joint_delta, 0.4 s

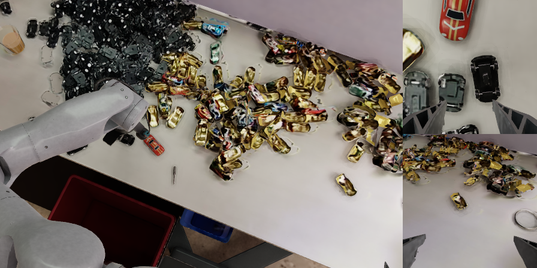R joints 6 49 -34 -119 51 6 35, 252 -397 192, 75 32 -58, 39 -92 -1, 78. L joints 56 -23 -31 -105 31 25 -76, 345 343 60, 8 20 -98, -98 22 -4, 41. Camera 94 12 1099, 28 12 -95, 38 -93 0

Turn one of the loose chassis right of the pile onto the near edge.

L439478569507518496487499
